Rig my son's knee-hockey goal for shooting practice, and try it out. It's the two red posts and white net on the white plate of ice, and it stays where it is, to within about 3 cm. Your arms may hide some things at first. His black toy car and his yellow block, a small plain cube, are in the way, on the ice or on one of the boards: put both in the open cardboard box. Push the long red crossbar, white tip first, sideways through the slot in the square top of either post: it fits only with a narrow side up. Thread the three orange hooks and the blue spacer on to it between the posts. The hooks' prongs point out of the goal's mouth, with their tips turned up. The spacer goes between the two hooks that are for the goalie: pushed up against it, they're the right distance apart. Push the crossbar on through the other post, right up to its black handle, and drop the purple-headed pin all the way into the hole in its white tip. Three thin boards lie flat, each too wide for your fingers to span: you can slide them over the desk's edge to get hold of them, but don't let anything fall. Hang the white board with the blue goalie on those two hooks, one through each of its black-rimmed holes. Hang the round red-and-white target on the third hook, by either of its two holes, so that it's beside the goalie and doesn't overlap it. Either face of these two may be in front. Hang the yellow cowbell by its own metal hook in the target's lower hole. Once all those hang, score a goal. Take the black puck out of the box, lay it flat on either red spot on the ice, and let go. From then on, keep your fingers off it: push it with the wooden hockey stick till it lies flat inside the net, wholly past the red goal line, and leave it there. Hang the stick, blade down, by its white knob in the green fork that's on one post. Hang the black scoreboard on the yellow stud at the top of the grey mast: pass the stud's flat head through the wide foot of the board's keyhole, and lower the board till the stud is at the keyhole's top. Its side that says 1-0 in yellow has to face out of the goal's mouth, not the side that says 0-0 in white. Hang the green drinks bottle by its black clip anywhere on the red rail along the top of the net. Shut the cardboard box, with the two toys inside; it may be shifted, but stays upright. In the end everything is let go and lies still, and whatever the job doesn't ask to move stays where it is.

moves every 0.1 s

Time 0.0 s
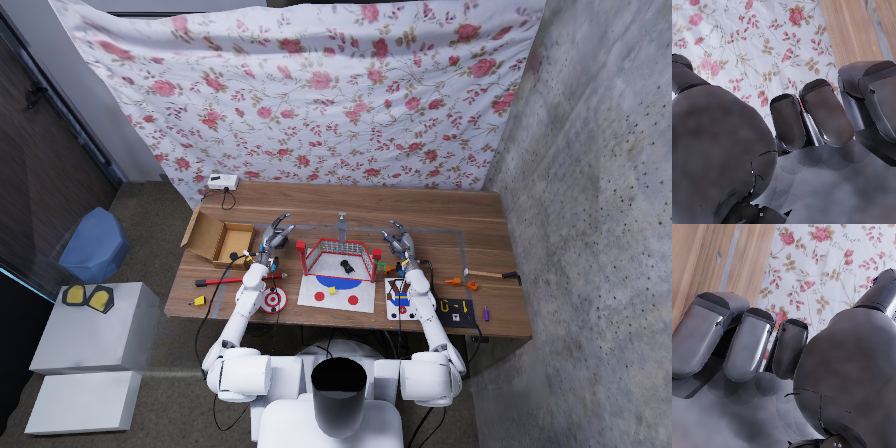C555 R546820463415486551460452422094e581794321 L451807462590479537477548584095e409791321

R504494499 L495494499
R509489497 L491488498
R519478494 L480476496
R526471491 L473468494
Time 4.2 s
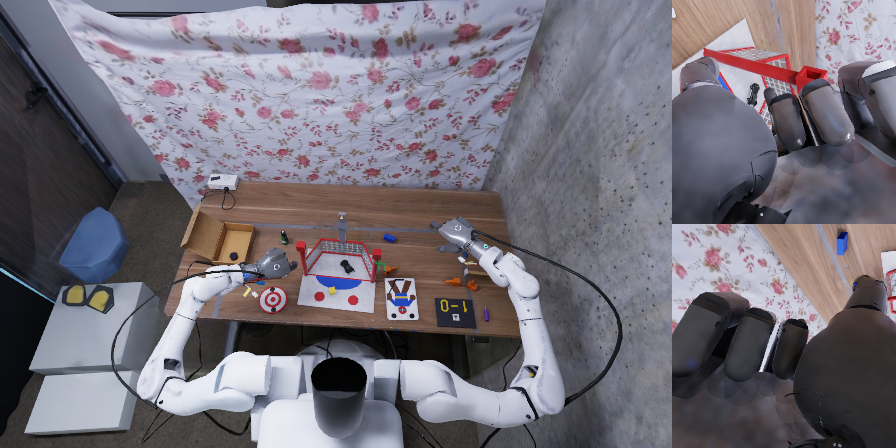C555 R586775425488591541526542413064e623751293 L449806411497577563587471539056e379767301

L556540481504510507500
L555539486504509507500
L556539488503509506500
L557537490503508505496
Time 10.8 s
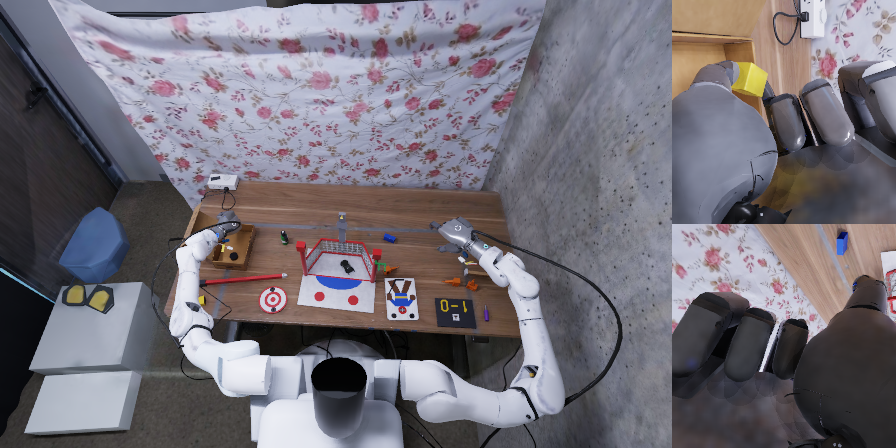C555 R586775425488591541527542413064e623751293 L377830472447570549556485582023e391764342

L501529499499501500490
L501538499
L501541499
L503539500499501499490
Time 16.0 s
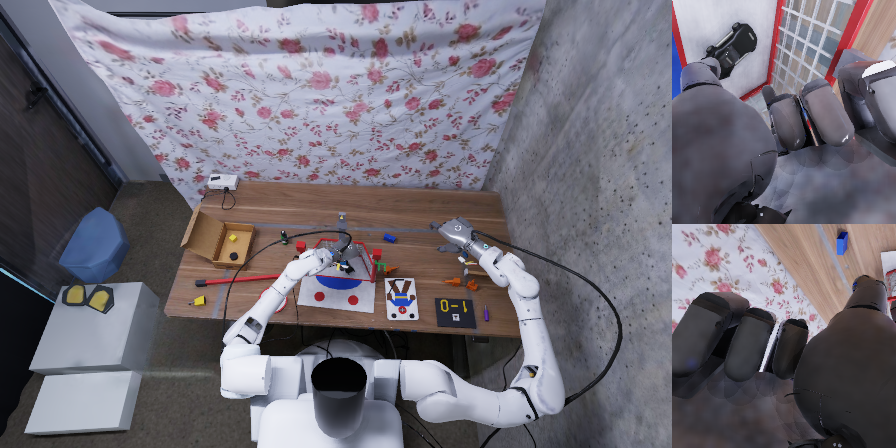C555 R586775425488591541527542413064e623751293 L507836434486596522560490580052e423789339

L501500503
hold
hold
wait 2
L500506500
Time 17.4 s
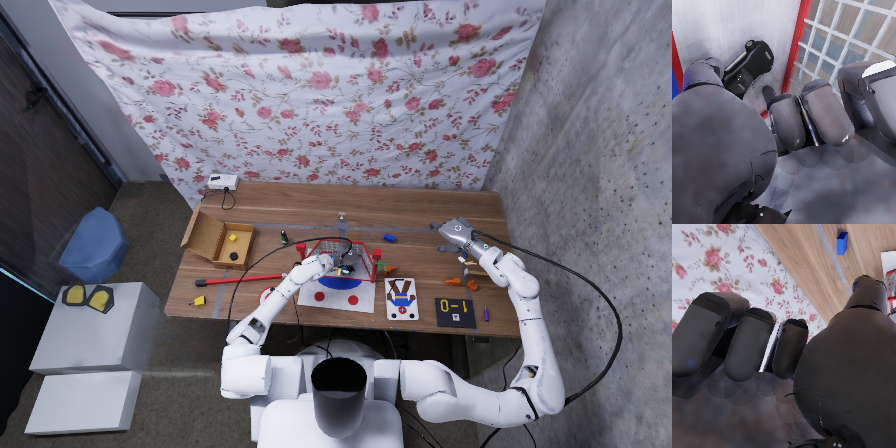C555 R586775425488591541527542413064e623751293 L507850436485596523559490580039e425789338

L500504500499500500460
L499502499499500500473
L498503498499500500477
L498503498500500501478
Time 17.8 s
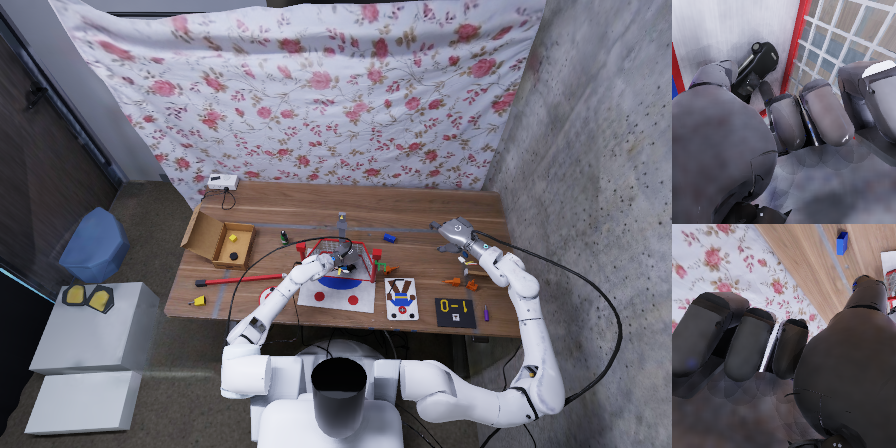C555 R586775425488591541527542413064e623751293 L508849437486596523559490580026e425789339

L498504499500500501478
L498503499
L498503499
L498503499
L498503499
L498503499
L498502499
L498502499
L498503499
L498503499
L498502499
L498502499
L498503499
L498503499
L498494499
L498485498
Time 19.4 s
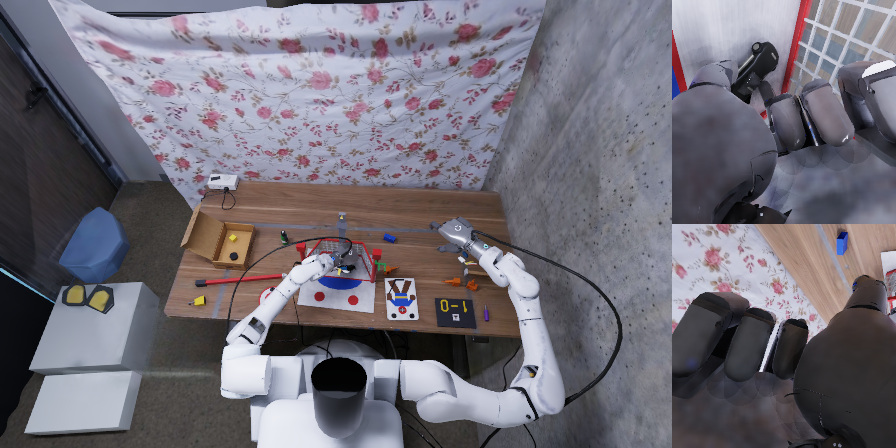C555 R586775425488591541527542413064e623751293 L507849436484596523559491580024e425789338

L499474495
L501465493501500499482
L491471476501497498482
L479483459501494498482
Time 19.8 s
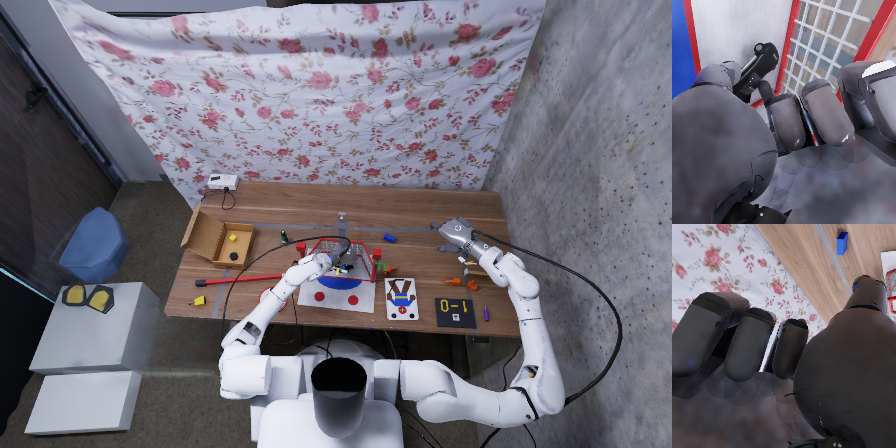C555 R586775425488591541527542413064e623751293 L505840431484596522558491581022e422790335

L465494449500492499490
L458495448500490499490
L451491455500489499490
L446490460500488500490
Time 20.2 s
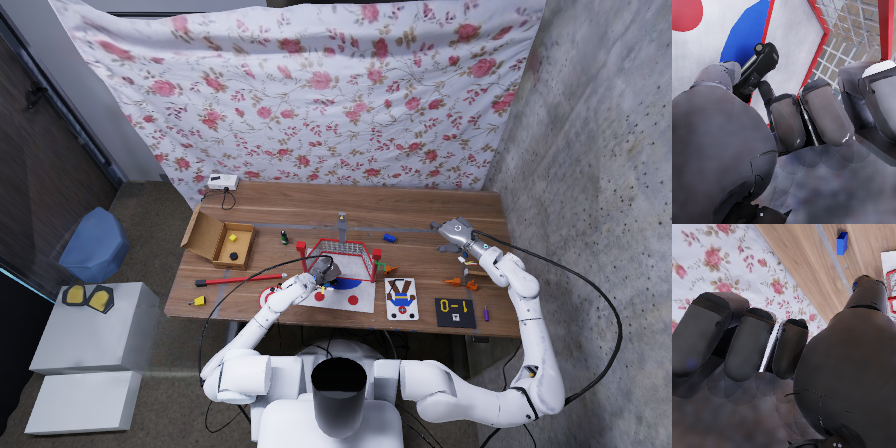C555 R586775425488591541527542413064e623751293 L485837411481596519544491589022e407793311

L440488471500487500490
L439487478500488500490e463479458
L436486489501487500490e466475467
L434485496501487501490
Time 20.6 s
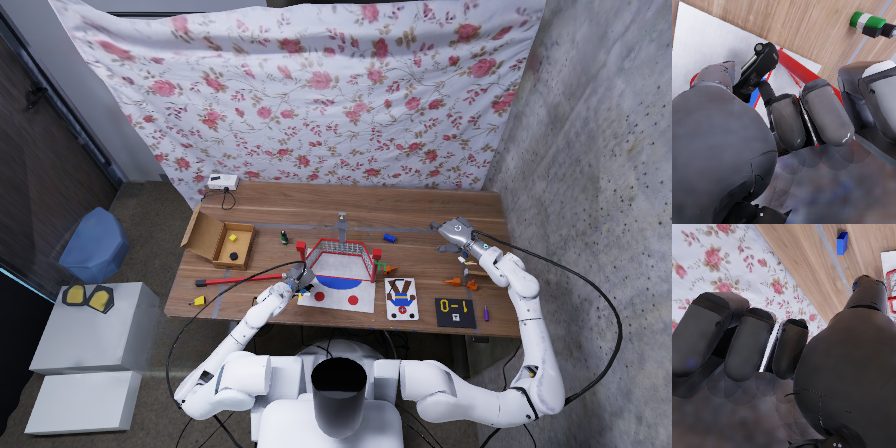C555 R586775425488591541527542413064e623751293 L460832404478596515527492596022e395786297

L435486505501488501490
L436485513501488500490
L437486523501487500490
L438486529502487501490
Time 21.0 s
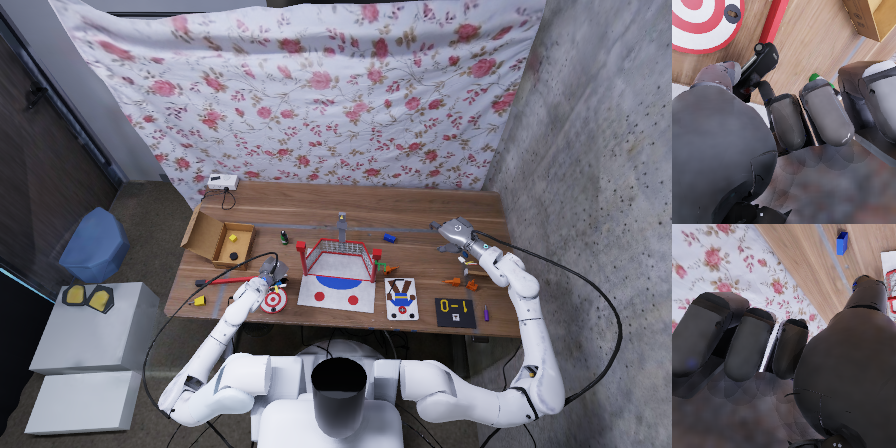C555 R586775425488591541527542413064e623751293 L435829410475596510510493599022e388780293

L442486535502488500490
L444486540502488500490
L446487546503488500490
L449488549503489500490
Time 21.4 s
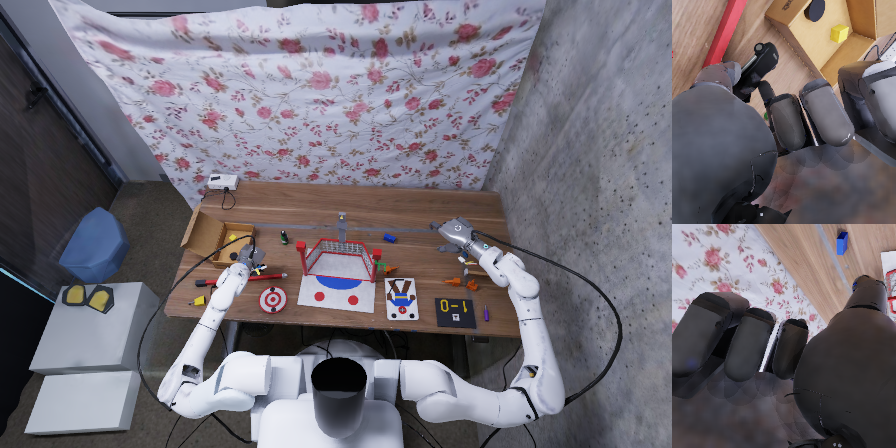C555 R586775425488591541527542413064e623751293 L413828424473596505493493600022e387779301

L453490553502489500490
L457491556502489500490
L461493559503490499490
L464494561503490499490
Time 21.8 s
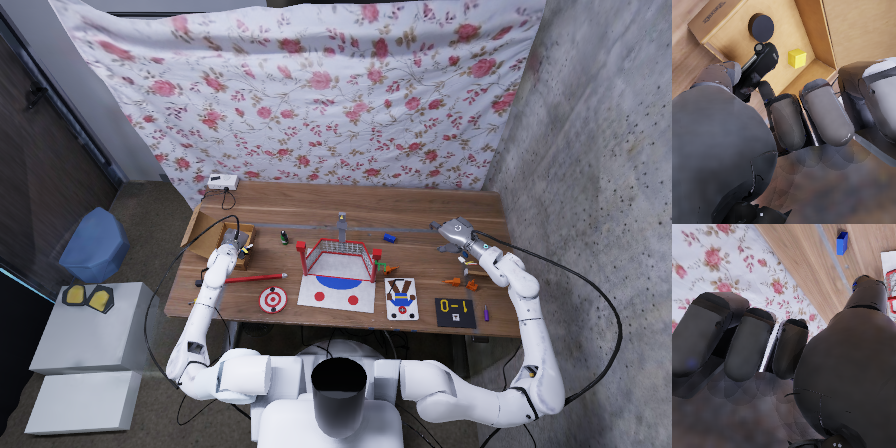C555 R586775425488591541527542413064e623751293 L394829443472596500478493597022e389778317

L472495557503491499490
L481495554503493499490
L491493540503496499490e509490535
L496492528503498499490e505491524
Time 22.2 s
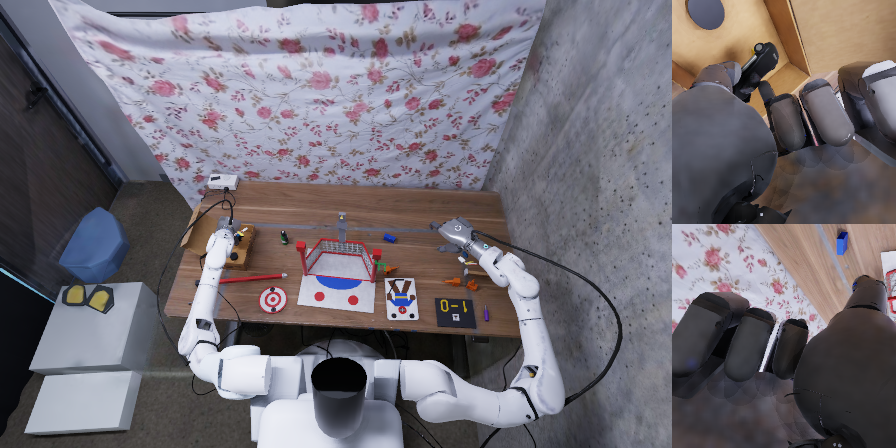C555 R586775425488591541527542413064e623751293 L386831459472596499469492595022e394775332

L499491516
L501493509
L504494506
L504494505
